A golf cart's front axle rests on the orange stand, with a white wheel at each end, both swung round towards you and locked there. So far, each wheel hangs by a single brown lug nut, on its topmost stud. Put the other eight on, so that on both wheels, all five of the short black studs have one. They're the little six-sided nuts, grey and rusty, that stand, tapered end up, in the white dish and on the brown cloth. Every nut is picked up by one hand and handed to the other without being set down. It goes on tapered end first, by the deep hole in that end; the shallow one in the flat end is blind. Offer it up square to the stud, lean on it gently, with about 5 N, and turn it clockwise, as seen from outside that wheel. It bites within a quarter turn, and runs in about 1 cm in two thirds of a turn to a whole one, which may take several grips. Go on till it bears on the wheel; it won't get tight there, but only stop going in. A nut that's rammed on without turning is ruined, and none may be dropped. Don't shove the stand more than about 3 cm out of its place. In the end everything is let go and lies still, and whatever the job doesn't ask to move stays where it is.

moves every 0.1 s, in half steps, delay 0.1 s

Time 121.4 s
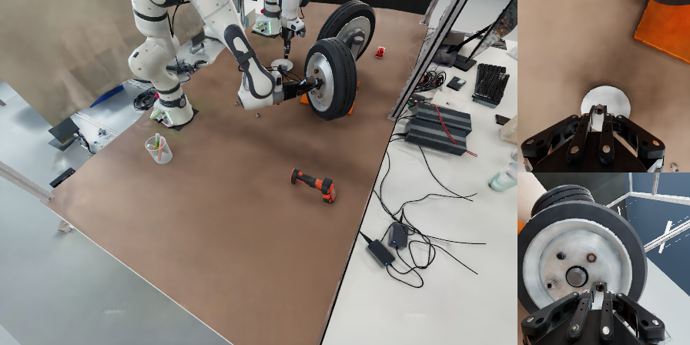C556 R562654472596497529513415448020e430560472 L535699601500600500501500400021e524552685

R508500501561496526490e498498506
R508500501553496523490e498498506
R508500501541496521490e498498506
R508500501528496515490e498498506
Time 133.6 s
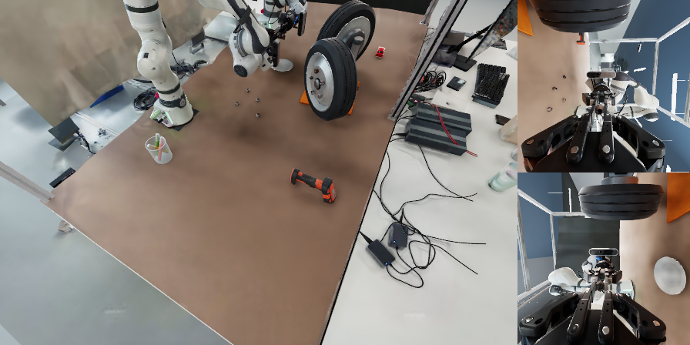C556 R517648567548500588501600500023e417552492 L516649568453500412500400500021e526550691

R501500503499500502477
R499500502499500502477
R499500502501498503480
R499500502501498503480
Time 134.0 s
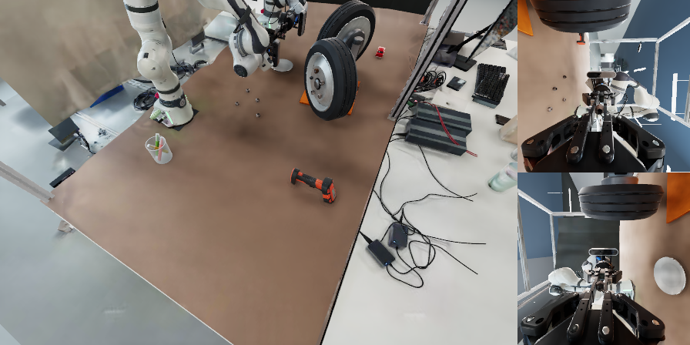C556 R517648567548500588501600500020e417552492 L516649568453500412500400500021e526550691

R499500502501498503480
hold
L498500499500500500519
L498500499500500500519
L498500499500500500519
L500500500500500500512
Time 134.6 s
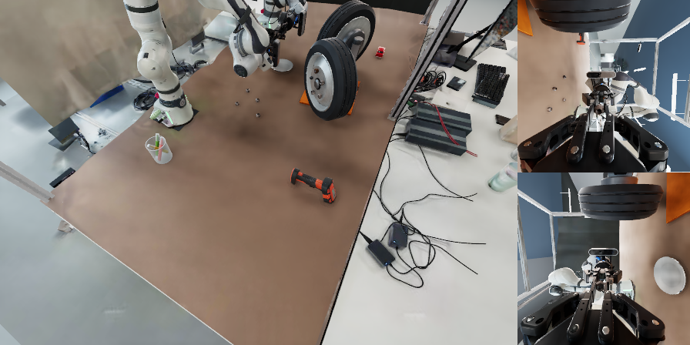C556 R517649567548500588500600500020e417552492 L516649568453500412500400500033e526550691

hold
hold
hold
hold
